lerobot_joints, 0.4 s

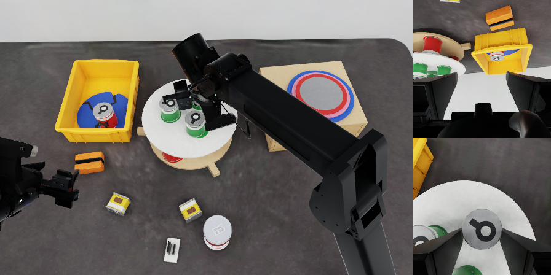R joints 38 130 122 -48 14 -161, 482 14 144, 55 14 -82, 25 -97 0, 43. L joints -1 46 47 -45 9 9, 257 270 202, 68 -18 -71, 26 97 1, 64. Camera 6 -3 734, 51 0 -86, -1 -100 -1
{"right_j1.pos": 37.6, "right_j2.pos": 129.8, "right_j3.pos": 122.0, "right_j4.pos": -48.1, "right_j5.pos": 14.2, "right_j6.pos": -160.8, "right_grip.pos": 49, "left_j1.pos": -1.3, "left_j2.pos": 46.5, "left_j3.pos": 47.0, "left_j4.pos": -45.1, "left_j5.pos": 9.2, "left_j6.pos": 9.2, "left_grip.pos": 73}

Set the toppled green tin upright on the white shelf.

{"right_j1.pos": 37.5, "right_j2.pos": 128.7, "right_j3.pos": 117.5, "right_j4.pos": -44.1, "right_j5.pos": 14.1, "right_j6.pos": -160.9, "right_grip.pos": 0, "left_j1.pos": -1.3, "left_j2.pos": 46.5, "left_j3.pos": 47.0, "left_j4.pos": -45.1, "left_j5.pos": 9.2, "left_j6.pos": 9.2, "left_grip.pos": 73}
